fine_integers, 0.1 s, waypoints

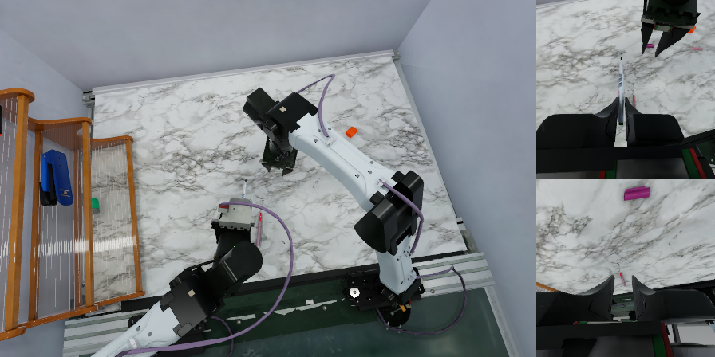R 352 -54 113, 5 0 -100, -39 -92 -2, 35. L 239 55 149, 85 -23 -48, -26 -96 1, 11. Camera 149 -1 766, 27 -4 -96, -16 -99 0
35181,-5435,11311,-30645,6213,-825,3492,23931,5499,14933,25646,-3388,15214,1085

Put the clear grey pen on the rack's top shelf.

33953,-3946,12446,-30183,6225,-1317,3544,25553,10405,17140,25869,-4135,14685,0
